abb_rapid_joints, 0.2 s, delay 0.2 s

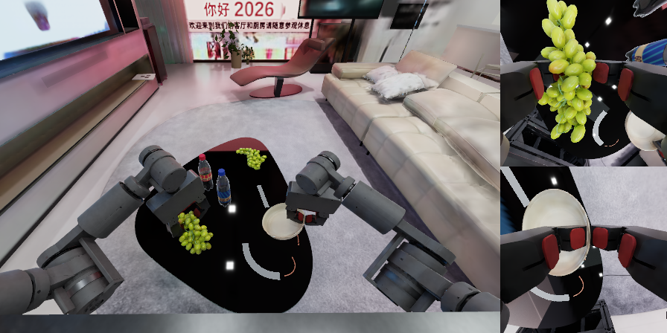R joints 150 -103 41 48 23 -91 -122, 661 -237 67, 25 -6 -97, -26 -97 0, 2. L joints -127 -99 132 -79 -8 102 -90, 645 238 94, 25 -1 -97, 66 -73 18, 26. Torso joints 272. Base. Camera 132 -1 843, 76 -1 -65, -1 -100 0
T_ROB_R: MoveAbsJ [150.2,-102.9,41.3,48.1,23.4,-91.4,-121.8], vmax, fine, tool0;
T_ROB_R: g_MoveTo 1.9;
T_ROB_L: MoveAbsJ [-126.6,-99.5,131.7,-79.1,-8.4,101.6,-89.9], vmax, fine, tool0;
T_ROB_L: g_MoveTo 26.3;
Set_torso [272.4];
Set_base [0.0,0.0,0.0];

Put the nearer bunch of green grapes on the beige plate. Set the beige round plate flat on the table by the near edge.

T_ROB_R: MoveAbsJ [154.3,-103.5,39.7,48.9,27.5,-94.3,-120.3], vmax, fine, tool0;
T_ROB_R: g_MoveTo 0.0;
T_ROB_L: MoveAbsJ [-130.2,-99.3,131.9,-81.0,-11.7,105.3,-91.4], vmax, fine, tool0;
T_ROB_L: g_MoveTo 17.2;
